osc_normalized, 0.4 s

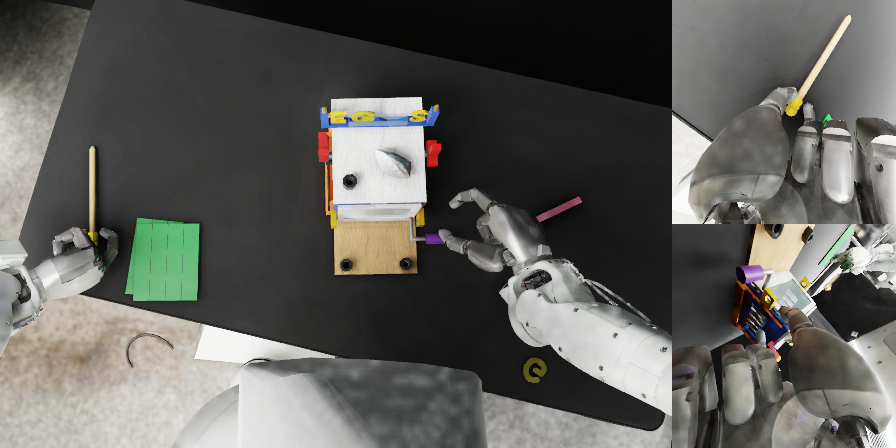R 430 -105 108, 8 72 -69, -99 14 3, 39, tips -49 -71 199, -46 -120 199, -24 -78 96, -5 -82 91, 16 -87 80. L 272 509 11, 77 24 -60, 31 -95 2, 22, tips -44 79 195, -43 108 195, -25 77 99, -5 79 94, 14 83 85. Camera 245 48 1012, 15 4 -99, 24 -97 0

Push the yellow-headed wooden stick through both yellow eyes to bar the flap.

[0.000, 0.000, 0.000, 0.000, 0.000, 0.000, 0.09, 0.000, 0.000, 0.000, 0.000, 0.000, 0.000, 0.000, 0.000, 0.000, 0.000, 0.000, 0.000, 0.000, 0.000, 0.000, -0.053, -0.012, 0.004, 0.000, 0.000, 0.000, 0.47, 0.000, 0.000, 0.000, 0.000, 0.000, 0.000, 0.000, 0.000, 0.000, 0.000, 0.000, 0.000, 0.000, 0.000, 0.000]
